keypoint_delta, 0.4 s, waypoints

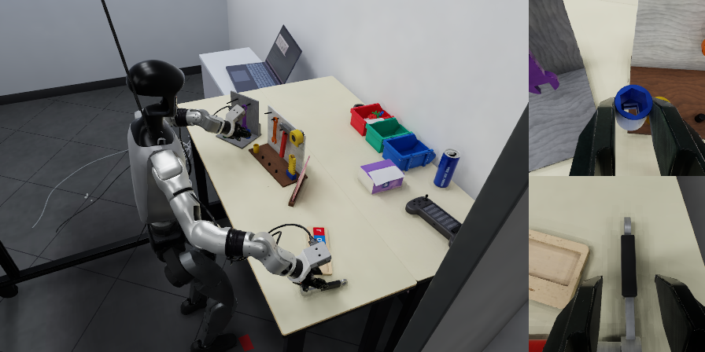R 150 865 622, 71 67 20, 27 0 -96, 35. L -64 830 1247, 69 54 49, 58 0 -82, 21. Camera 913, 0 64 77, 100 0 0

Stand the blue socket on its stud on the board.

R500500498498500508502500500 L542512467501507477533507446
